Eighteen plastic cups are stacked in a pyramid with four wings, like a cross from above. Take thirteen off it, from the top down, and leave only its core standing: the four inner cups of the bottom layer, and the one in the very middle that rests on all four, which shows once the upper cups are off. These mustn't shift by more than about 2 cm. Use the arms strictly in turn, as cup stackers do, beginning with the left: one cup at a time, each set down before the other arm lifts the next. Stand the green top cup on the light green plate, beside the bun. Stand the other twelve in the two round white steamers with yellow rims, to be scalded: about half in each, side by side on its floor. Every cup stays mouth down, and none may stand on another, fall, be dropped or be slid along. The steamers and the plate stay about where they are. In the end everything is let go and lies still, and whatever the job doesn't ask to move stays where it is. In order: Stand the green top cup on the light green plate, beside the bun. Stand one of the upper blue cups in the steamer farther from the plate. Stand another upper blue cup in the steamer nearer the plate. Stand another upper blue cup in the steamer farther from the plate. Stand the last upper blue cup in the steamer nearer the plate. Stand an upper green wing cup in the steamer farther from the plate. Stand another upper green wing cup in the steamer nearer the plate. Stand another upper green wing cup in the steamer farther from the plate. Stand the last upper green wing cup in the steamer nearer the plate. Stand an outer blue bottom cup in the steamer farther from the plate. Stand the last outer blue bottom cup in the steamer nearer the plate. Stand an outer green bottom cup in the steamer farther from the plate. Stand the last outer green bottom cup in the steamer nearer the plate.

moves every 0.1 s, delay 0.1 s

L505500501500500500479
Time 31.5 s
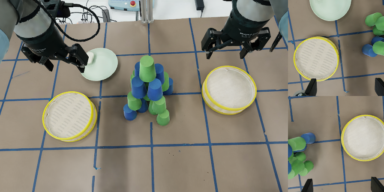C566 R550619330501600506600499495089 L436619322499600501600501491089

L510500502500499500479
L528500505500498500479
L544499508
L567497512500496500494
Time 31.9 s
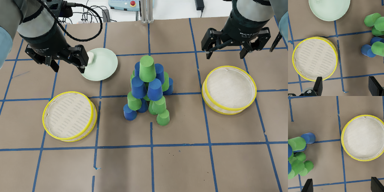C566 R550619330501600506600499495089 L439620322499600501600501492071

L584496515500496500500
L597494517499495499500
L606493519499494499500
L605494518499494499500
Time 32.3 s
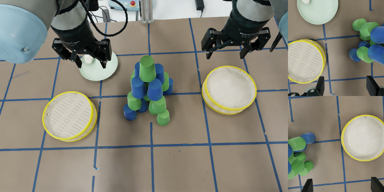C566 R550619330501600506600499495089 L457619326499600501600501495068

L603495517499494499500
L590498514499495499500
L578501512499496500500
L558503509
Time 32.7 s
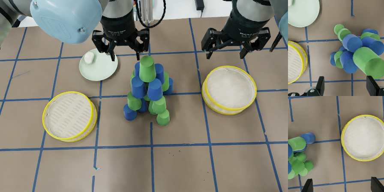C566 R550619330501600506600499495089 L481617330500600500600500500068

L542505506
L526504504
L515503502
L508502501
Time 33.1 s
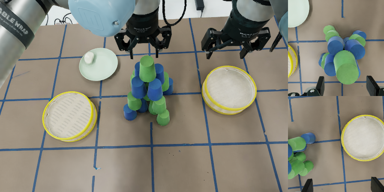C566 R550619330501600506600499495089 L492618332500600500600500502068

L504501500
hold
hold
hold
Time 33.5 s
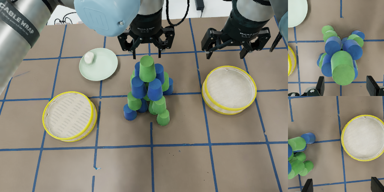C566 R550619330501600506600499495089 L494619332500600500600500502068

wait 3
L499506500
L498512500
L498523500
L498531500
L498533500
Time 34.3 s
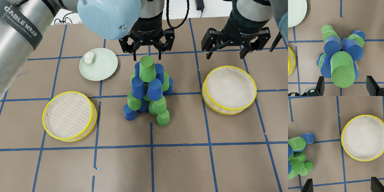C566 R550619330501600506600499495089 L494622332499600499600501502068

L498533500
L498526500
L498519500
L499511500
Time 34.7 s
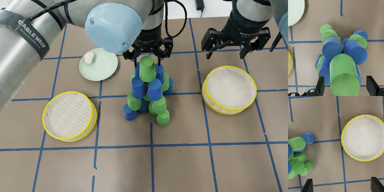C566 R550619330501600506600499495089 L494629332499600499600501502068

L499506500
L499503501
hold
hold
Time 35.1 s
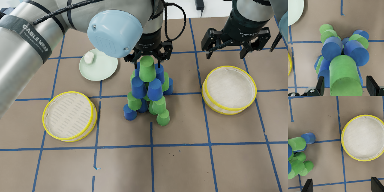C566 R550619330501600506600499495089 L494632332499600499600501502068

hold
hold
R500500500500500500479 L499499500501500499460
R500500500500500500479 L499499500501500499460
R500500500500500500479 L500499499500500500460
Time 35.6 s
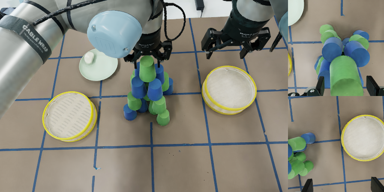C566 R550619330501600506600499495089 L493632332500600500600500502068

L500499499
R500500500500500500492 L501499499500500500460
L501499499500500500460
R497500500500499500500 L500494500500500500460
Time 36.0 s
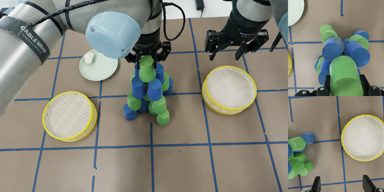C566 R550619330501600506600499495068 L493632332500600500600500502048

R495500501500497500500 L500489501500500500460
R486500503500494500500 L487482511
R477501505500491499500 L475477520
R465503507500487499500 L454484537
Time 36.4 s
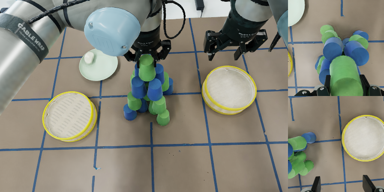C566 R549620330501600506600499497068 L492629333500600500600500502048

R457505508500484499500 L437494550
R450509509499481499500 L424509560
R446513510499479499500 L415521566
R444517510498477499500 L412534568
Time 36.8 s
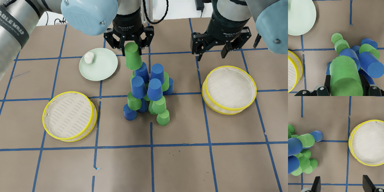C566 R539621331502600505599498510068 L479627343500600500600500502048

R444520511497475500500 L412544569
R444523510497475500500 L414555566
R444525510497474500500 L417564564
R445527510497475500500 L423574559
